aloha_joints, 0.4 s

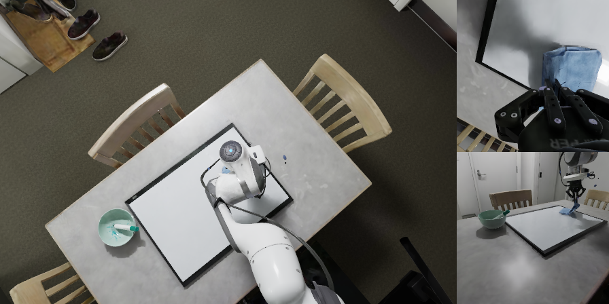R joints -6 36 -14 -95 -1 122 48, 598 -230 114, -21 -10 -97, 89 38 -23, 9. Camera 560 -93 1292, 13 -11 -99, -64 -77 0
[-0.108, 0.634, -0.240, -1.666, -0.026, 2.134, 0.836, 0.10]

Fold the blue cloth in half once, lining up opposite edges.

[-0.151, 0.431, -0.234, -1.964, 0.043, 2.333, 0.743, 0.00]
